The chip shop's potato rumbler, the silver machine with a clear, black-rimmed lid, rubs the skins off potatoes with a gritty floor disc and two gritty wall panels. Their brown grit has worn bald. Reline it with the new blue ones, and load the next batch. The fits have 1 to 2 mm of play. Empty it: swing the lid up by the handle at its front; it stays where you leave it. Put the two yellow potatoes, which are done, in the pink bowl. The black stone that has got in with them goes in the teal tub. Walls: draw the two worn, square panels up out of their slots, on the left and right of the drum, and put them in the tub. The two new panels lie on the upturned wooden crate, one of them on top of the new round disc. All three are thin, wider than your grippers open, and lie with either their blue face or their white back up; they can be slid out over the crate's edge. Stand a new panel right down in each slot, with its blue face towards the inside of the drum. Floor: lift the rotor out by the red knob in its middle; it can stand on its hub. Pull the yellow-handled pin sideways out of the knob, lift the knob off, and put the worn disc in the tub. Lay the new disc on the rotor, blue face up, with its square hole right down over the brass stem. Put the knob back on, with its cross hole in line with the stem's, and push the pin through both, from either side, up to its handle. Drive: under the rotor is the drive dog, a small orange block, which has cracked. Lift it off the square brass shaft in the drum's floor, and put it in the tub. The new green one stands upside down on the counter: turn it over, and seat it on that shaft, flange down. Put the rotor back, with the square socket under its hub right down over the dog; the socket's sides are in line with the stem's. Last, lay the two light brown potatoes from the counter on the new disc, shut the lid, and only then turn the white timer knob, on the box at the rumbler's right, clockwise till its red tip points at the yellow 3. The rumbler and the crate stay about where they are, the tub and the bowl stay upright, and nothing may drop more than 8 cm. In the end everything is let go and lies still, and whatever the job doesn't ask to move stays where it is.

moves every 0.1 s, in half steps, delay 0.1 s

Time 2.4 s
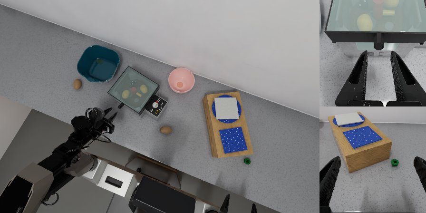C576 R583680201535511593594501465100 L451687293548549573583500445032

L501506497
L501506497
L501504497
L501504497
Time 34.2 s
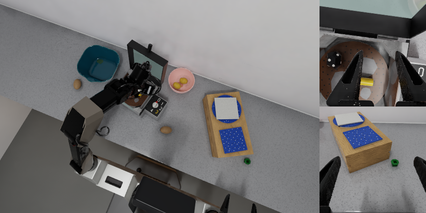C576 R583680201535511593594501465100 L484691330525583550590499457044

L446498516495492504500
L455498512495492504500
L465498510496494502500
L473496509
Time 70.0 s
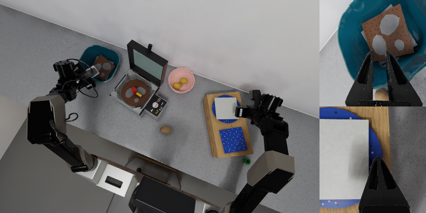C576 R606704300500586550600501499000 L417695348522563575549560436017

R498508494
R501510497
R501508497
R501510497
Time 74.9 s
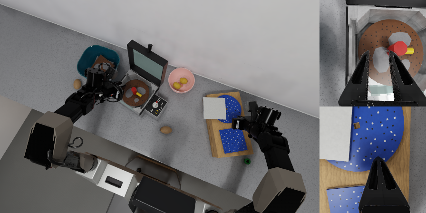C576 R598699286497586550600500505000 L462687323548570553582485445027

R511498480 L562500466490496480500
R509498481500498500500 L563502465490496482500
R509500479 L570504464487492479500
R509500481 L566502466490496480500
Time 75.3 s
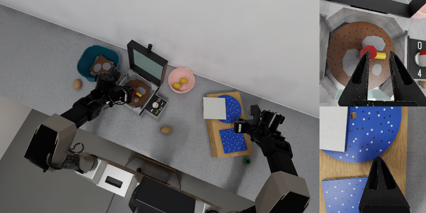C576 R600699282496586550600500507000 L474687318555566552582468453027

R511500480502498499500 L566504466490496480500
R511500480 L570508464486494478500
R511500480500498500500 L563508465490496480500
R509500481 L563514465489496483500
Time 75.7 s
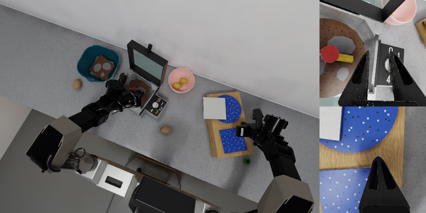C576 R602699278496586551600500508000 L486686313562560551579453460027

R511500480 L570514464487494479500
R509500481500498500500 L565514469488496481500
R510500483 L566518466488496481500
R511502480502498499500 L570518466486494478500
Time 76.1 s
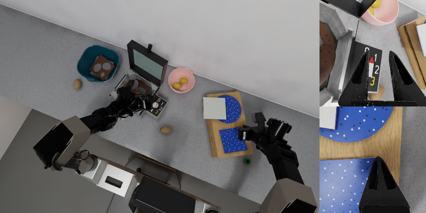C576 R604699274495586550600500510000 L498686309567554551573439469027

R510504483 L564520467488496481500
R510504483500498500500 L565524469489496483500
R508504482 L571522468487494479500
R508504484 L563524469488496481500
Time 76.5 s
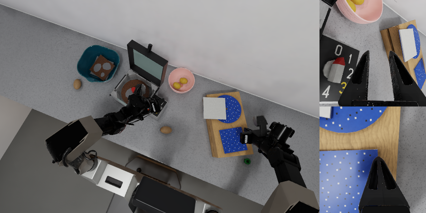C576 R606701271494586550599500511000 L510687305572546552563425478027

R508504484500498500500 L562528467488496481500
R510504483 L568528470487494479500
R510504483 L560528468489498483500
R509504485502498499500 L563532469489496483500
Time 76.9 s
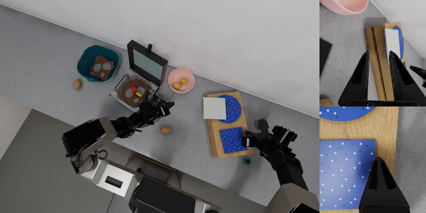C576 R608702268494587550599501512000 L521690301576539552552416487027

R507504486 L571528473488492477500
R507504486 L564526471490498480500
R504504490 L563536469490498482500
R505504491 L566532472488492477500
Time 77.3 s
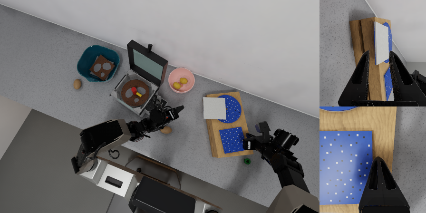C576 R609703265493586550599500513000 L533692298579530554538408495027

R503504492 L559530471490496480500
R504504494500498500500 L553536471491498484500
R504502494 L547530478493496483500
R504502494 L545526477494498485500
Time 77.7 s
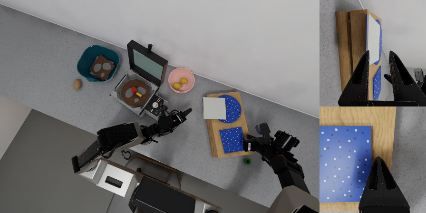C576 R610703264493586550599500514000 L543695295580520556524403501027

R502504495 L537526480494498490500
R501502497 L524520486494498492500
R503502497 L521514487495500493500
R503502497 L519512488497500493500
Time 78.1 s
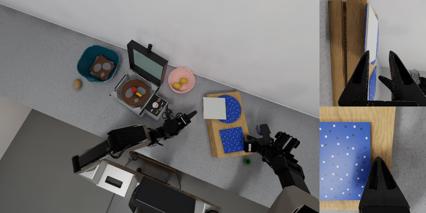C576 R610704263493586550599500514000 L548698293580517557518402505027

R503502497 L518508490497498493500
R501502497 L517512489497498493500
R501502497 L517510489497500493500
R501502497 L517510489496500495500
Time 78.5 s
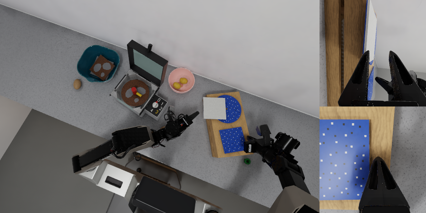C576 R610705262493586550599501514000 L551699292580514558513401506027

R503500497 L513508490497498497500
L508504492
L503504492
L502504495
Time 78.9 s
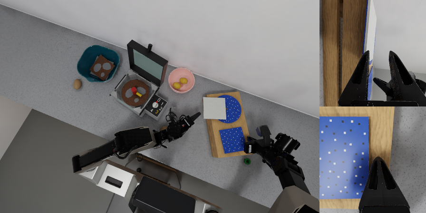C576 R611705262493586550599501514000 L552699291580513558511401507027

L502502495
L502502495
L502500495
hold
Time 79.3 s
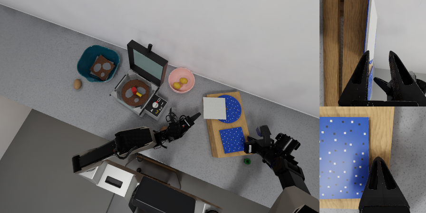C576 R611705262493586550599500514000 L553700291580513558511401507027

hold
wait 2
L510518509502502495500
L521534519503502492500
L524546522505500496500
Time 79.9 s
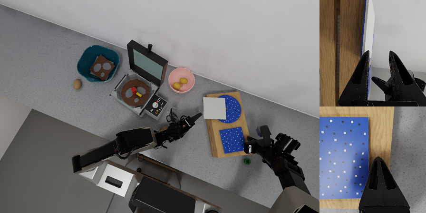C576 R611705262493586550599500514000 L555700291582509557506400506027

L523544525504498498500
L528528525505500496500
L532516530507500495500
L531512533508498494500
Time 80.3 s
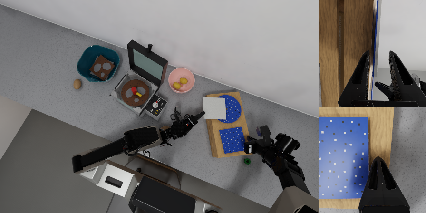C576 R611705262493586550599500514000 L561704295582504557502400503027

L530512531507498495500
L517514519
L502514510
L498506505503500501472
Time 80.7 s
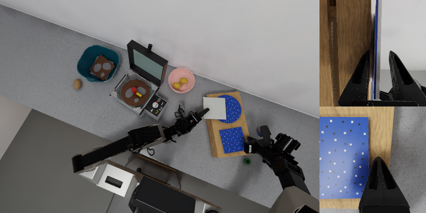C576 R611705262493586550599500514000 L565705298581500558499400501027

L498502505503500501472
L498502505500500500486
L499502507500500500494
L498500505500500500494
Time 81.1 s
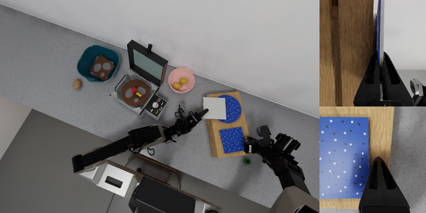C576 R611705262493586550599500514000 L565706298582500558500400501006

L498500505500498500494
L499482503
L500464500
L500460500
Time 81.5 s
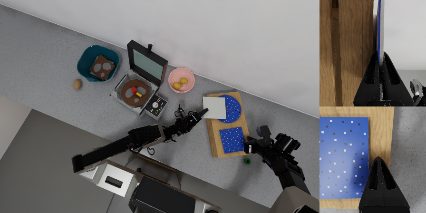C576 R611705262493586550599500514000 L565705299581502558501400501006

L499452498
L501460497
L501474497
L501486497
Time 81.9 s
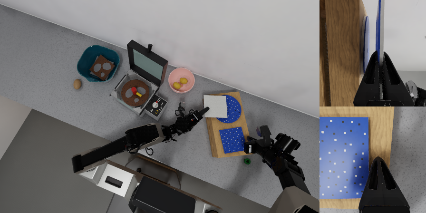C576 R611705262493586550599500514000 L565700299581501558501400501006

L501492497
L500492496
L500492496
L501490497
L500492500
L500496500
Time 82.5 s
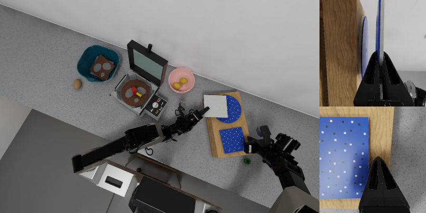C576 R611705262493586550599500514000 L565700299581501558501400501006

hold
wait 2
L480488504504504516494
L460476508508508529494
L445454514509510533494
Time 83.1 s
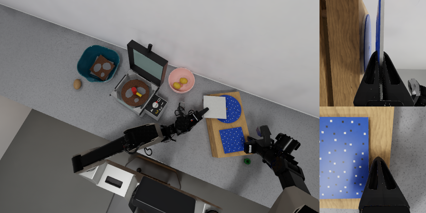C576 R611705262493586550599500514000 L562701298583510555513401499006

L438436524512508530494
L436434523513508531494
L434440519511508532494
L432442518511508532494
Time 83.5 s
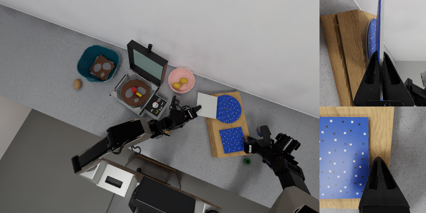C576 R611705262493586550599500514000 L551694300582527550537408489006

L432444518511508532494
L429446517511508532494
L426446516511508532494
L426448514511508532494
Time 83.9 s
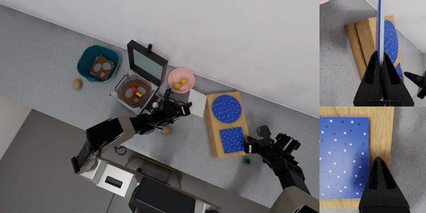C576 R611705262493586550599500514000 L537688302576545547559422479006

L427448513512510530494
L455458512509506516494
L453462513509504516494
L440468508512508528494
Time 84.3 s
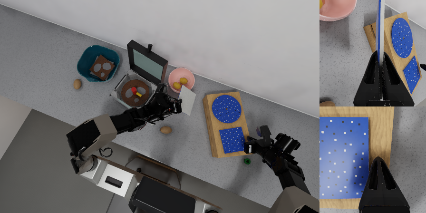C576 R611705262493586550599500514000 L527682304571554546570435470006

L453474507506504519494
L453462511507504517494
L438468508512510528494
L452474509508504520494
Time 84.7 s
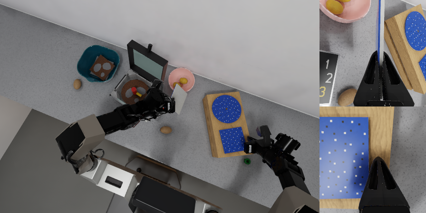C576 R611705262493586550599500514000 L516679304562565544579452462006

L452468509510504518494
L438474507510510528494
L449480508506504519494
L451474512510504518494
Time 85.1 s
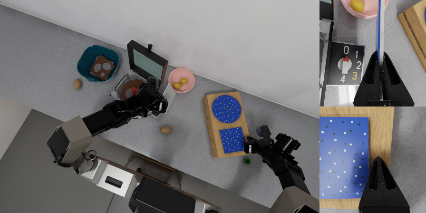C576 R611705262493586550599500514000 L506675305554571546583465456006

L440482508510508528494
L451484507507504521494
L460488508506504515494
L457500505506506519494
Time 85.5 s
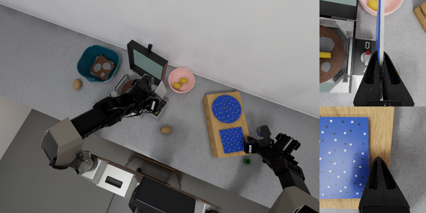C576 R611705262493586550599500514000 L497672306546575547584481449006

L457504505506504519494
L470500506504502514494
L476504504502502510494
L479508502502502510494
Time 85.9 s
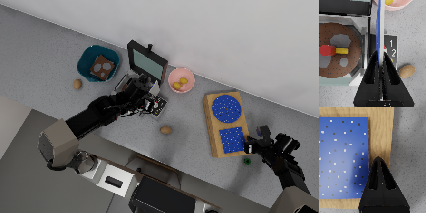C576 R611705262493586550599500514000 L491673307539578549584492446006

L480510504502502510494
L483512501501502508494
L483512501501500508494
L483510501501502508494
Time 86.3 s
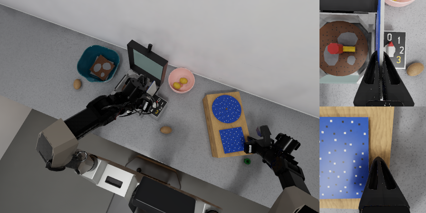C576 R611705262493586550599500514000 L488674307535579550584497445006

L486508502500502506494
L490506502
L494504500
L496504500
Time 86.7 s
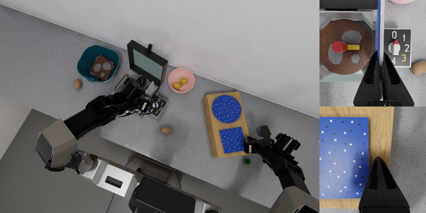C576 R611705262493586550599500514000 L487675307534580550583499444006

L496504500
L498502501
L498502501
L497504499
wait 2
L498502501503500501494
L496504502
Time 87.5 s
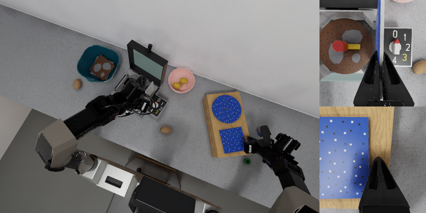C576 R611705262493586550599500514000 L486676308533580550583500445006

hold
hold
L501504502
L503510501
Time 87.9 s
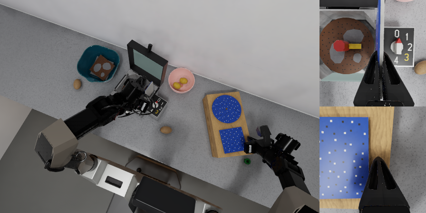C576 R611705262493586550599500514000 L486676308533580551583501445006

L500514500
L499512498
L499514498
L500514500
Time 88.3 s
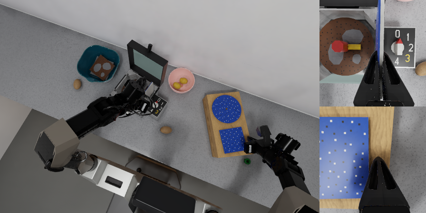C576 R611705262493586550599500514000 L486678308534579551583500445006

L499518498
L499514498
L499508498
L499504498
